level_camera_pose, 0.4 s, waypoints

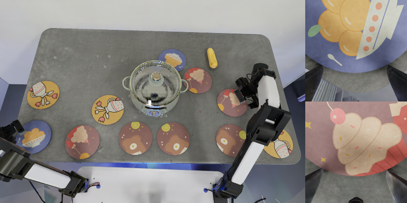R 515 930 424, 15 99 4, -33 1 94, 88. L -581 929 162, -3 100 -3, 65 -1 -76, 88. Camera 944, 3 92 39, 100 -3 0
R629732356515599504467501594088 L355732291497600497565499424088

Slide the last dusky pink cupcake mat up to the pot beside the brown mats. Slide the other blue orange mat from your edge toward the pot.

R616733352509600503467500594088 L357732293496600496564500423088
